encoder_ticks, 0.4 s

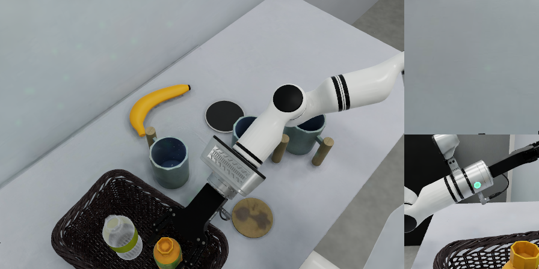R joints 43 117 54 56 -72 40 -90, 312 152 115, 8 89 -44, 100 -8 1, 61. L joints -19 -120 17 5 53 91 -26, 438 381 243, 92 7 38, 1 -99 15, 62. Camera 174 225 709, 35 -41 -84, -77 -64 0
2535,3385,2662,2685,1226,2500,1024,61,1827,686,2240,2109,2650,3086,1750,62

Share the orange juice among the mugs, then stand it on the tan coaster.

2535,3391,2671,2671,1236,2510,1009,20,1827,686,2240,2109,2650,3086,1750,62
